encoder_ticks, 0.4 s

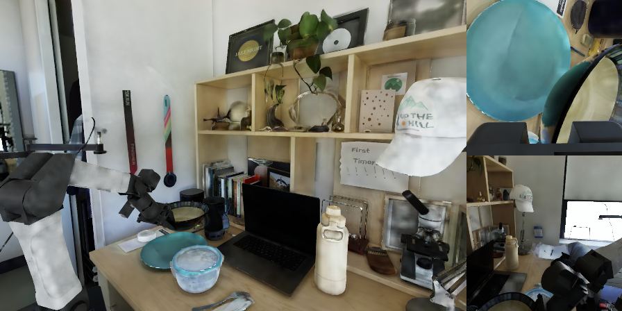R joints 33 82 59 -29 4 -83, 346 162 156, 56 28 -78, 71 32 63, 10. Camera 9 -559 517, 65 75 -13, 76 -65 -1
2428,2981,2721,1724,2095,1109,10

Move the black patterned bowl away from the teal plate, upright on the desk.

2224,2887,2717,1713,2177,1166,0
